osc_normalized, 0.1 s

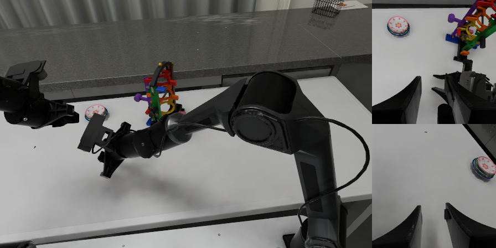R 276 164 69, 44 62 -65, 89 -34 29, 27. L 270 212 208, 57 -31 -76, -24 -95 22, 31. Camera -172 -31 582, 72 -4 -70, -9 -99 -4

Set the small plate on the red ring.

[0.076, 0.034, 0.004, 0.051, 0.013, -0.051, 0.46, -0.052, 0.038, 0.027, 0.060, -0.032, 0.020, 0.35]
